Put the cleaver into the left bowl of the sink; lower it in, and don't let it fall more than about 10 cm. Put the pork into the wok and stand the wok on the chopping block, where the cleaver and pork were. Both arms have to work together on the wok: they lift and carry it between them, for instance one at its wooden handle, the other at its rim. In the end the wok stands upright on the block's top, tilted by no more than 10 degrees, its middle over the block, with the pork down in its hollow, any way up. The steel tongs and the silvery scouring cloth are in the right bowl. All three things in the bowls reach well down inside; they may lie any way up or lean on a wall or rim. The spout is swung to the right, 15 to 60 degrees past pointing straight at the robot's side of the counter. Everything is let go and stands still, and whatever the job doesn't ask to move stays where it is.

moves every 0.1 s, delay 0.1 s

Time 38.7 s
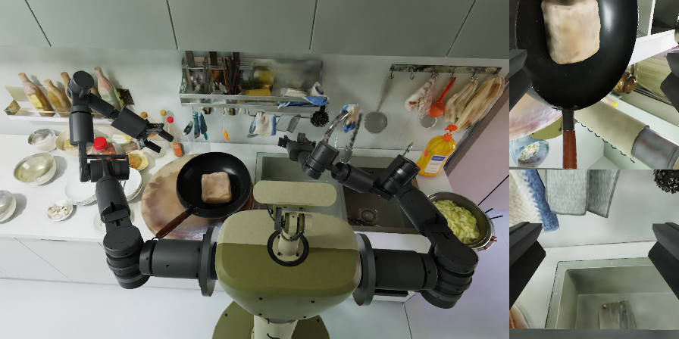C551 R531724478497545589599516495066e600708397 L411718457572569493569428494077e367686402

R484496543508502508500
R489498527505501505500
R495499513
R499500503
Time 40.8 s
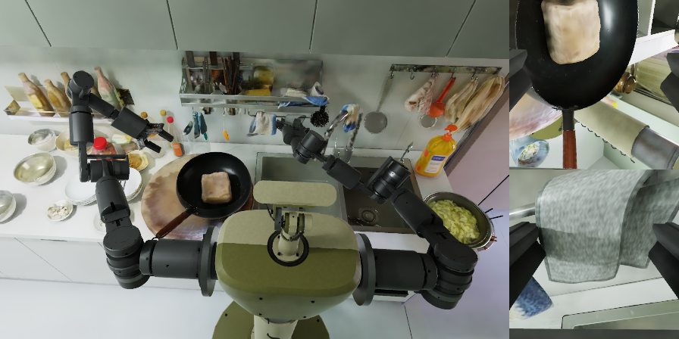C551 R532731503501540592596525488066e595710396 L411718457572569493569428494077e367686402

R494500500e497494501
R497499501
hold
hold
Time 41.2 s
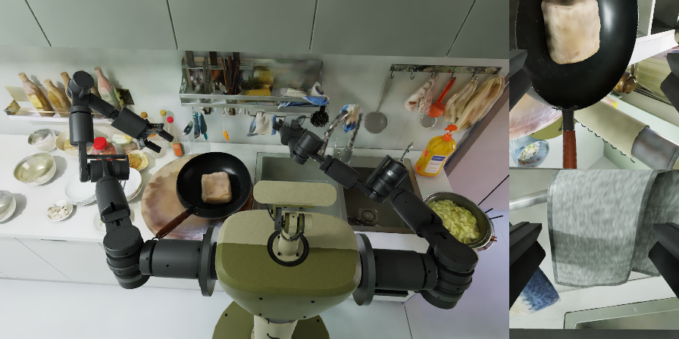C551 R531732503502540592596524488066e593709396 L411718457572569493569428494077e367686402

hold
R498500499
R497499499498501500500
R498499500
hold
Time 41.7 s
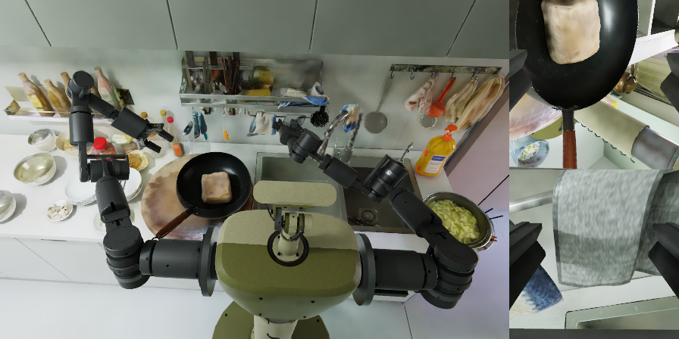C551 R530731503502541591596525487066e592708396 L411718457572569493569428494077e367686402

hold
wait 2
R500500500500500500495
R500500500500500500495
R500500500500500500495
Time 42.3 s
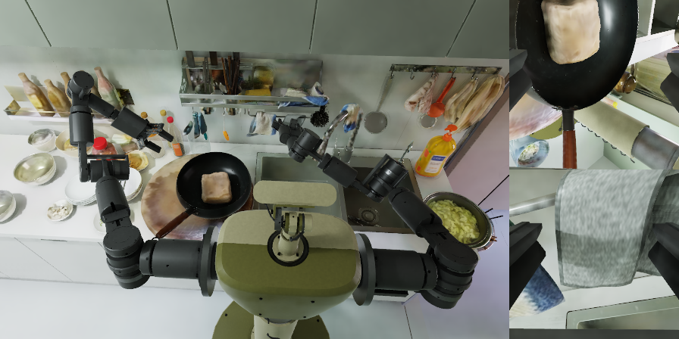C551 R530732503502541591596524487062e592708396 L411718457572569493569428494077e367686402

R500500500500500500492
R500500500500500500492
R500500500500500500492
R500500500500500500492
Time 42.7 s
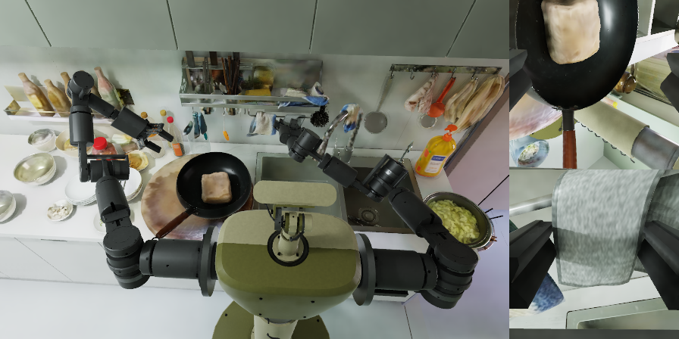C551 R530732503502541591596524487052e592708396 L411718457572569493569428494077e367686402

R500500499500500500492
R500500500500500500492
R500500500500500500492
R500500500500500500495
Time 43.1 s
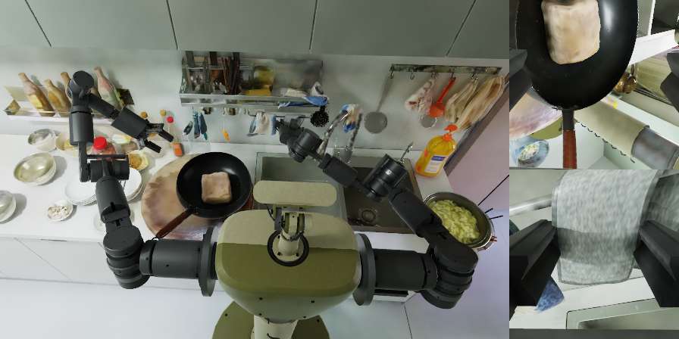C551 R530732503502541591596524487048e592708396 L411718457572569493569428494077e367686402

R500500500500500500495
R500500500500500500506
hold
hold
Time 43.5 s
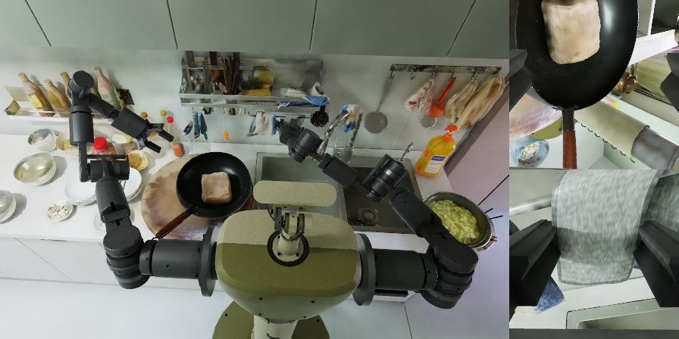C551 R530732503502541591596524487048e593708396 L411718457572569493569428494077e367686402

hold
R501498498502497500500
R502495497503493500500
R504496500509494499500
R503497501515496499500
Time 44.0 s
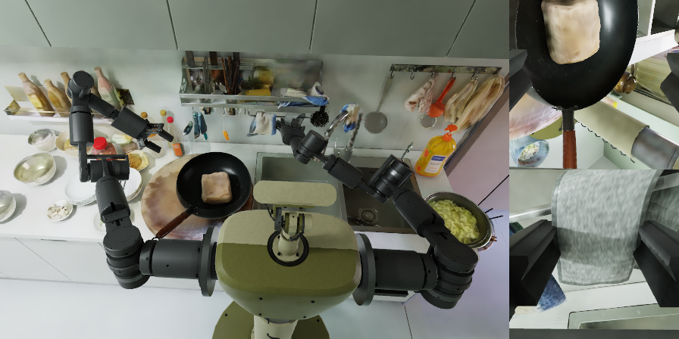C551 R530730503496535594597525494048e598711396 L411718457572569493569428494077e367686402

R501499501518497498500
R500498501519498498500
R500498501519499498500
R500498501519499498500
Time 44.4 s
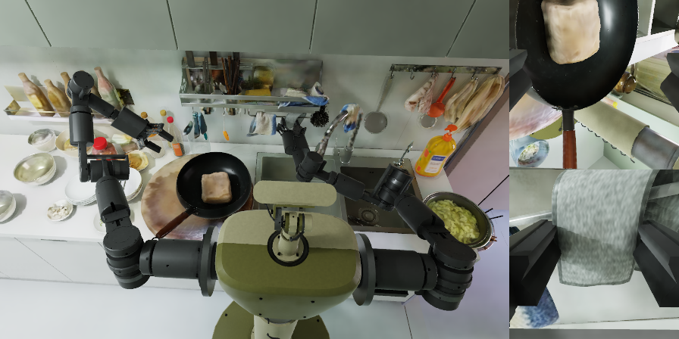C551 R531728504494508600597523504047e602720392 L411718457572569493569428494077e367686402

R499497501519500499500
R499498500519500498500
R498498499520500498500
R498498499520501498500
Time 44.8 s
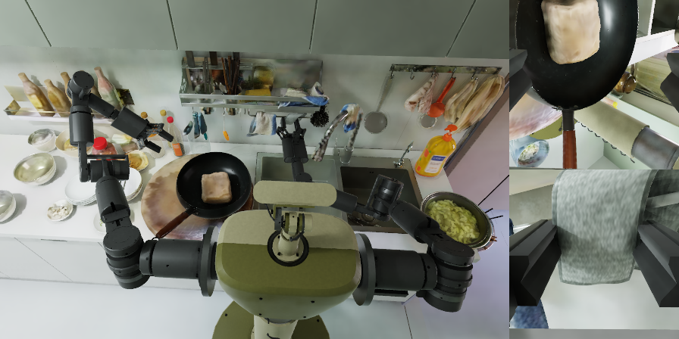C551 R531727504495479598597520510047e595727387 L411718457572569493569428494077e367686402

R496495496519501498500
R496492493519501499500
R495485484514501499500
R492477474510500498500
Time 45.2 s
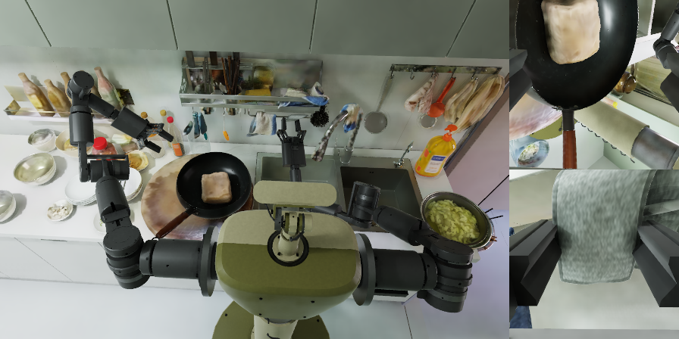C551 R531724501496456590598515512047e585730383 L411718457572569493569428494077e367686402

R497474468506499500500
R500472465e537517500
R501485457492503498500e540522494
R502500450483506496500
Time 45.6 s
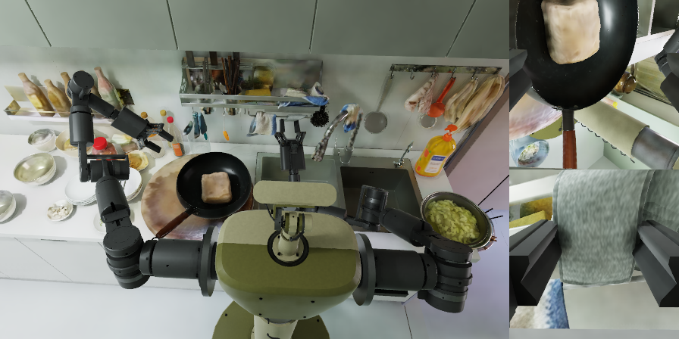C551 R529713488495453588599512512047e592734382 L411718457572569493569428494077e367686402

R500514445475507495500
R500520443471508494500
R501534450470506495500
R503545457470505497500
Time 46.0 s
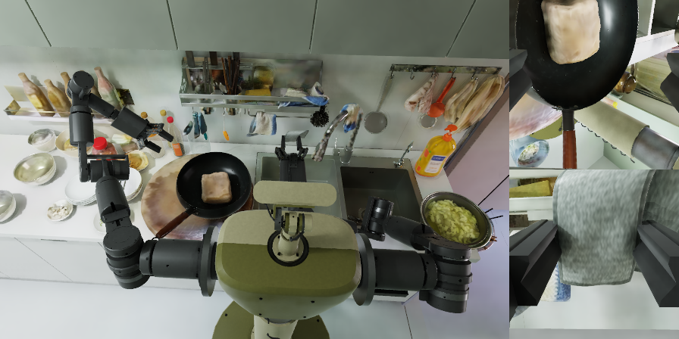C551 R529719465503486599600504497047e596742376 L411718457572569493569428494077e367686402

R509559471472503499500
R511566483474501501500
R516572489474501501500e511506496
R517570490475500502500e515505499
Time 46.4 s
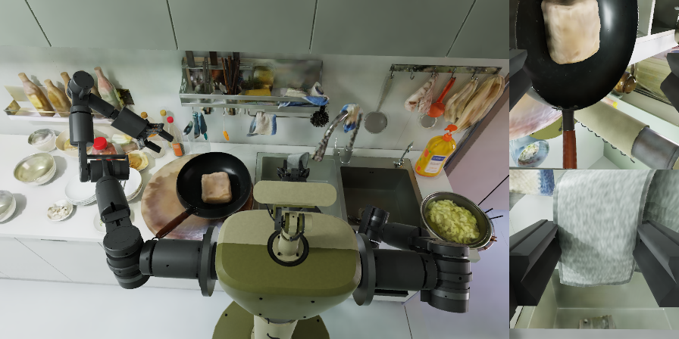C551 R533748454507532595600501492047e593746371 L411718457572569493569428494077e367686402

R531562492476501501500
R545555493477502501500
R561539496480502502500
R572525499482502502500e561493510
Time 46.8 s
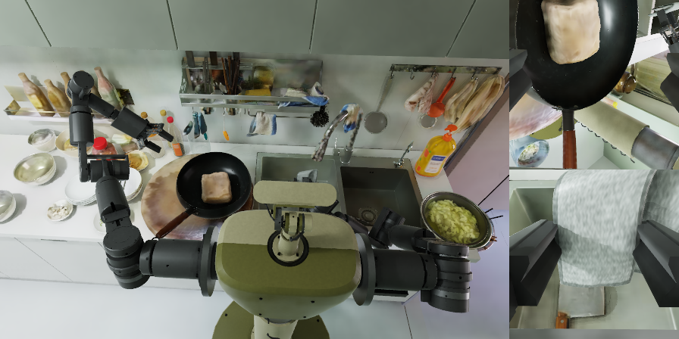C551 R550771450506562578600501491047e607747371 L411718457572569493569428494077e367686402

R578517501484503501500e566485511
R579513502486503501500
R580513501487503501500
R580514500487503501500
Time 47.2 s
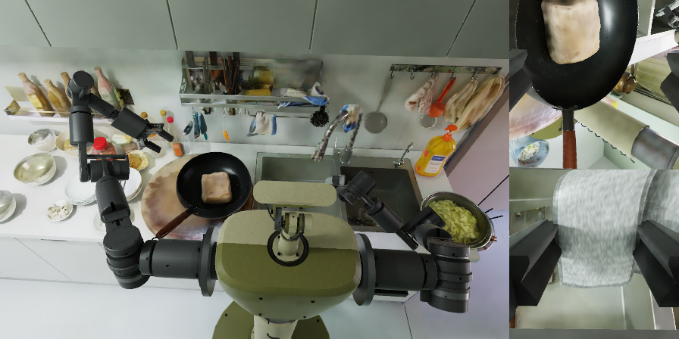C551 R583778450508578563599500487047e633742370 L411718457572569493569428494077e367686402

R580517499489503501500e566475484
R580519498491503501500e566472477
R581520496492503501500
R581520495493502501500
